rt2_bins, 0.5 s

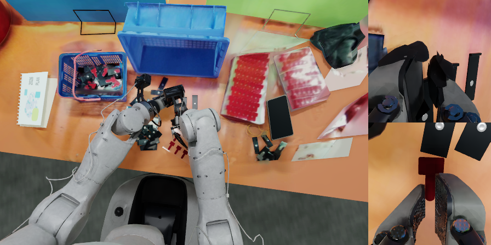R 449 -62 26, 24 29 -93, 45 -88 -16, 7. L 534 -23 15, 62 -50 -61, 17 -67 72, 0. Camera 292 -99 845, 17 2 -99, 13 -99 0

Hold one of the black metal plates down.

0 132 127 127 129 129 134 253 127 129 126 129 130 129 255
